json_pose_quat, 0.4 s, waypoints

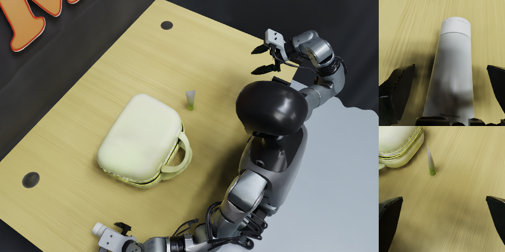R 170 -268 265, 72 37 -59, 42 -90 -5, 82. L 289 420 31, 79 10 -60, 14 -99 3, 75. Camera 31 354 967, 25 -39 -89, -84 -54 0
{"right": {"position": [0.170, -0.268, 0.265], "rotation": [0.121, -0.873, -0.182, -0.436], "gripper": 0.082}, "left": {"position": [0.289, 0.420, 0.031], "rotation": [0.018, -0.893, -0.072, -0.444], "gripper": 0.075}}

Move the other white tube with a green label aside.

{"left": {"position": [0.268, 0.418, 0.083], "rotation": [0.016, -0.890, -0.074, -0.450], "gripper": 0.076}}
